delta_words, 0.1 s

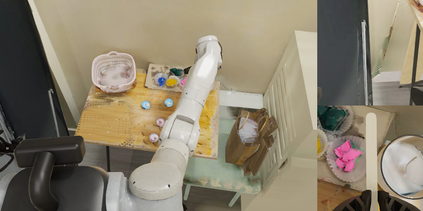R 168 953 793, -1 93 37, 99 -5 16, 8. L -539 933 507, 13 60 79, 98 3 -18, 82. Camera 1077, 0 83 56, 100 0 0

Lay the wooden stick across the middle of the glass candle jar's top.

R right 7 down 1 away 5 cw 2 close 4
